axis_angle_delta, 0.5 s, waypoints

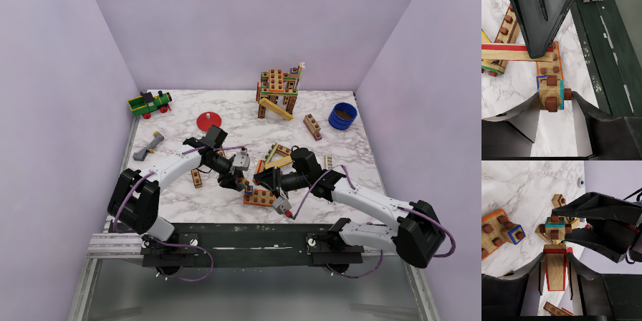R 186 -20 162, -4 88 -47, 22 46 86, 31. L 190 44 138, -28 -81 -52, -96 26 11, 42. Camera -161 69 939, 48 -3 -87, -1 -100 2

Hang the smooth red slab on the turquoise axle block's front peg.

right position: -0.8 1.6 -0.9; rotation: 0.51 -0.20 0.83 3.0; gripper: 0.0
left position: 0.0 0.0 0.0; rotation: 0.52 0.85 -0.02 0.2; gripper: 0.0
